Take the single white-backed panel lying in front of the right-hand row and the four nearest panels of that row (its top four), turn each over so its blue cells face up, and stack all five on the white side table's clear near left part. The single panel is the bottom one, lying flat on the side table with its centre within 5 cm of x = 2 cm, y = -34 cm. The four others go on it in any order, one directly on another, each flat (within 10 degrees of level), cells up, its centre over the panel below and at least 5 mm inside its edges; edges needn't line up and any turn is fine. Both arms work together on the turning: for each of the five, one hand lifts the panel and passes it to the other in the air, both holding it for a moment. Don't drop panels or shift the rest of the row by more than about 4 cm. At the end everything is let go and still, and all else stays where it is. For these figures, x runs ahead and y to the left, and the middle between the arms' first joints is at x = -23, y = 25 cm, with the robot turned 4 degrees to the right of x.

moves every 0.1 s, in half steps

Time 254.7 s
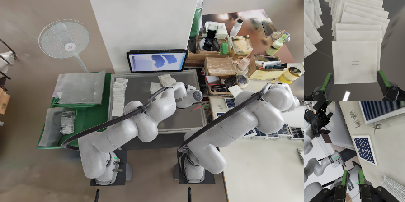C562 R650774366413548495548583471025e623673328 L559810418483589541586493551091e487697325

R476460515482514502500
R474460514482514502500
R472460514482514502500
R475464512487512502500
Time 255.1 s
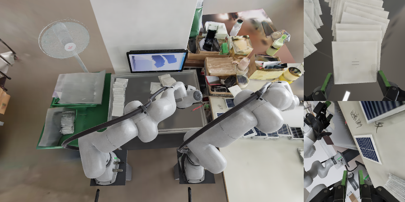C562 R649772367413549495547581464025e622672329 L559810418483589541586493551091e487697325

R478468509490510503500
R480472508492508504500
R483474507494508504500
R483476507495508502500
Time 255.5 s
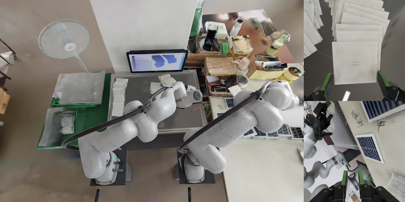C562 R648771368413548495546580462025e621672329 L559810418483589541585493551091e487697325

R483476507495508502500
R485478506496506501500
R490484503
R493490502
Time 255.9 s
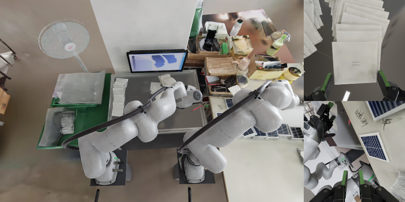C562 R646768368412548496545580460025e619670329 L559810418483589541585493551091e487697325

hold
hold
R503504499
R504506501
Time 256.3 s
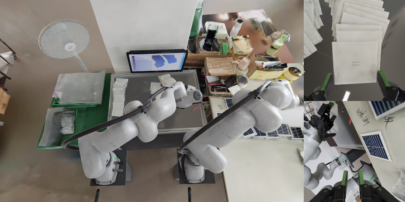C562 R646768368412548497545580459025e619669328 L559810418483590541585493551091e487697325

R504504501
R504504501
R504504501
R504504501
R504504501
R504504501
R504504501
R504504501
R504504501
R504504501
R504504501
R504504501
R504502501
R504500501
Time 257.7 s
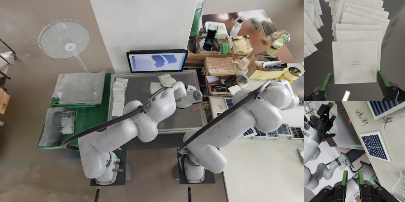C562 R646768368412548497545579459025e619670329 L559809418483590541585493551091e487697325

R504500501
hold
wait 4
L497504501
L495508502
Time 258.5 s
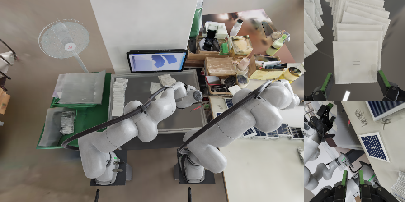C562 R646768368412548497545579459025e619670329 L559810418483590541585493552091e487697325

L494512504
L494514506
L497514509
L499516510
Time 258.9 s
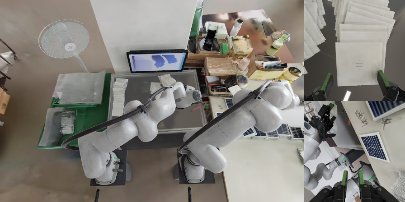C562 R646768368412548497545580459025e619670329 L557811418482590540585494552091e487697325

L502514511
L505514510
L512512508
L518512504
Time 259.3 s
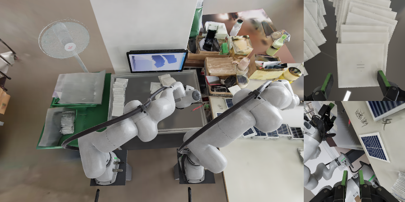C562 R646768368412548497545580459025e619670329 L556811418482590540585494552091e486697326

L519512507
L520514509
L521514514
L522514516
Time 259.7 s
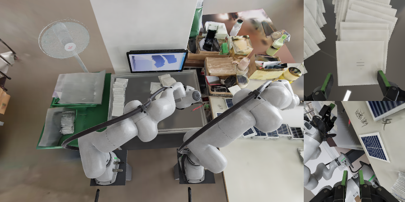C562 R646768368412548497545580459025e619670329 L557812417482590540585494552091e487697326

L523514519502500501500
L524516521
L523518520501498504500
L520522522498498506500
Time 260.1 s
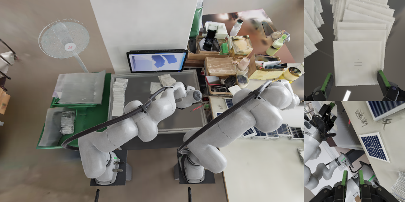C562 R646768368412548497545580459025e619670329 L558812418482590540585494552091e487698326

L521522520497498508500
L521522520497500509500
L521524518497500509500
L519526517495500509500
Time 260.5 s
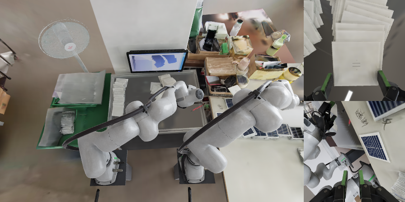C562 R646768368412548497545580459025e619670329 L559812419477590538584499554091e488702328

L519528517497500508500
L518528517
L516528514
L517526512
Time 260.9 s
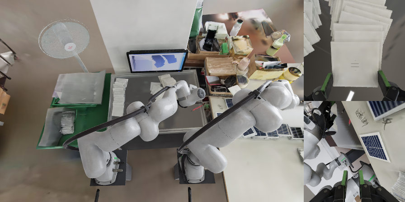C562 R646768368412548497545580459025e619670329 L560812420475590537583501555091e488706329

L515526512500504500491
L516526510500504500491
L514526509498504499492
L506530506e504534508
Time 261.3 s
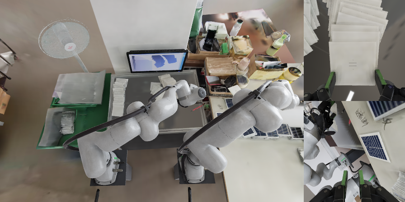C562 R646768368412548497545580459025e619670329 L561811420475590537584501554082e488706329

L509528505
L509526505
L509524505
L509524503
L500500500
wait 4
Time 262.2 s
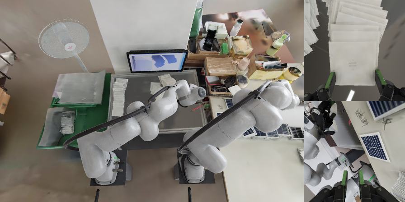C562 R646768368412548497545580459025e619670329 L561811420476590536584501554082e488707329

hold
hold
hold
hold
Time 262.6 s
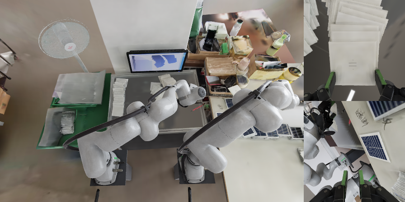C562 R646768368412548497545580459025e619670329 L561811420476590536584502554082e488707329

L500500500502500501509
L500500500500498500509
L502500501501498498507
L504498501
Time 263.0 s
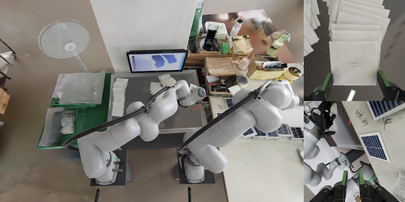C562 R646768368412548497545580459025e619670329 L560812420475590536584502554091e488707329

L505496504
L504496501
L504498501
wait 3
L501488498501500498500
L499478496504502495500
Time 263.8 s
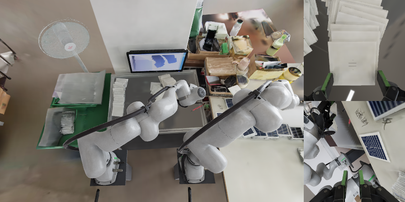C562 R646768368412548497545580459025e619670329 L561811420476590536584500554090e488706328

L497478490505502493500
L489482482505502493500
L483488477502502494500
L478496478502502494500
